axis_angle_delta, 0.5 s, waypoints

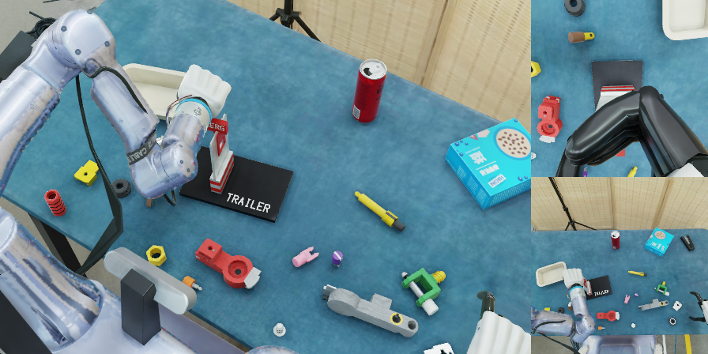R 332 -358 180, 31 67 -67, 91 -1 41, 106, tips -32 66 137, -40 157 139, -31 76 72, -48 78 65, -63 79 55. L 435 208 182, 2 3 -100, 97 24 3, 9, tips 7 97 106, 30 107 135, 28 79 84, 44 75 72, 59 76 62. Camera -125 -304 1135, 46 31 -83, 55 -83 0

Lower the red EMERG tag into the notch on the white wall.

left position: 0.0 0.0 0.2; rotation: -0.32 0.92 -0.25 0.6; gripper: 2.8; thumb: 0.2 -0.2 0.5; index: 0.1 0.5 0.2
